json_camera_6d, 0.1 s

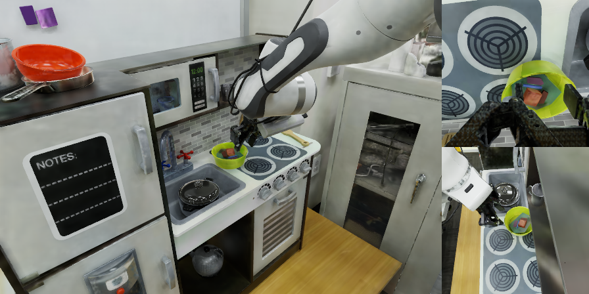R 73 -5 884, -21 67 71, -83 27 -49, 50. Camera 584, -4 -88 -48
{"arm": {"position": [0.073, -0.005, 0.884], "rotation": [0.526, 0.691, -0.495, -0.825, 0.275, -0.494], "gripper": 0.050}}

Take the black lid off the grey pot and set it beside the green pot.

{"arm": {"position": [0.020, 0.020, 0.840], "rotation": [0.562, 0.663, -0.495, -0.809, 0.315, -0.496], "gripper": 0.050}}
